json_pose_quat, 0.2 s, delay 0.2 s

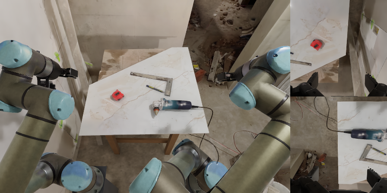R 369 -373 1311, 49 -3 -87, 1 100 -2, 88. L 377 371 1319, 50 0 -87, -1 100 0, 88. Camera -122 15 1898, 56 -1 -83, 0 -100 1
{"right": {"position": [0.369, -0.373, 1.311], "rotation": [0.253, 0.002, 0.967, -0.013], "gripper": 0.088}, "left": {"position": [0.377, 0.371, 1.319], "rotation": [0.258, -0.004, 0.966, 0.001], "gripper": 0.088}}

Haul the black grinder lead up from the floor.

{"right": {"position": [0.374, -0.384, 1.281], "rotation": [0.239, -0.008, 0.971, -0.001], "gripper": 0.075}}
